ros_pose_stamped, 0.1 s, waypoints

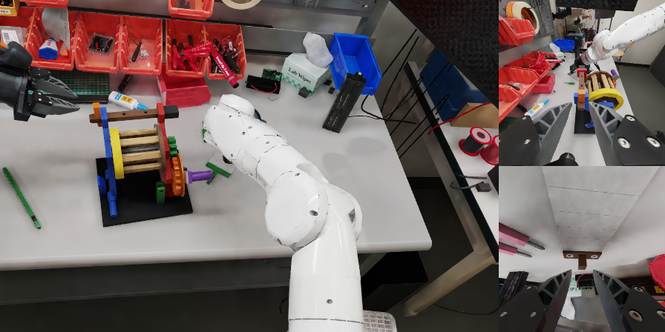R 753 -167 47, 68 -27 -68, 38 92 1, 33. L 565 220 225, 23 -83 -50, -96 -28 3, 26. Camera -15 -8 858, 60 -15 -79, 0 -98 18
right_pose: {position: {x: 0.7527, y: -0.1667, z: 0.0466}, orientation: {x: 0.179, y: 0.899, z: -0.075, w: 0.393}}
right_gripper: {position: 0.0327}
left_pose: {position: {x: 0.5649, y: 0.2197, z: 0.2249}, orientation: {x: 0.699, y: -0.513, z: 0.392, w: 0.309}}
left_gripper: {position: 0.0258}

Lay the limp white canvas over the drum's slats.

right_pose: {position: {x: 0.7546, y: -0.1675, z: 0.0397}, orientation: {x: 0.176, y: 0.897, z: -0.070, w: 0.399}}
right_gripper: {position: 0.0319}
left_pose: {position: {x: 0.5645, y: 0.2189, z: 0.2244}, orientation: {x: 0.697, y: -0.510, z: 0.395, w: 0.312}}
left_gripper: {position: 0.0262}
